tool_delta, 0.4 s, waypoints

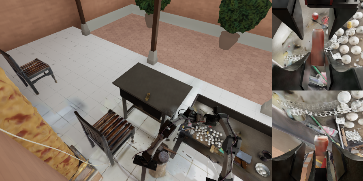R 676 1258 784, -8 91 41, -15 39 -91, 54. L 621 1255 785, 93 36 0, -15 39 -91, 27. Camera 1379, 0 72 69, 100 0 0

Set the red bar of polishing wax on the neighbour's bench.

R503503475500500500499 L504495500502501502473
